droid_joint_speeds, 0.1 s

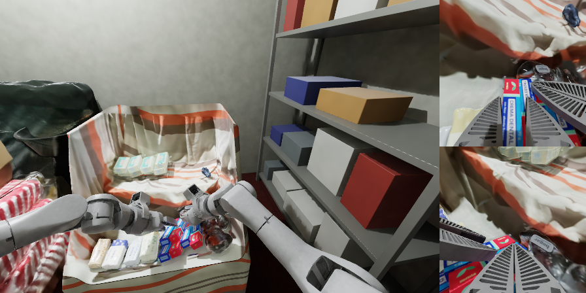R joints -22 -2 -42 -87 7 -61 18, 581 188 -55, 42 56 -71, 80 -60 0, 0. L joints 30 75 42 -112 -118 26 30, 539 238 -62, 52 -30 -80, 8 -92 39, 49. Base. Camera 38 27 566, 89 0 -46, 0 -100 0

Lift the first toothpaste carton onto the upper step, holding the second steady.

[0.00, -0.01, 0.00, 0.03, 0.00, 0.03, 0.01, 1.00, 0.29, -0.15, -0.31, 0.05, 0.08, 0.12, 0.05, 0.60, 0.000, 0.000, 0.00]
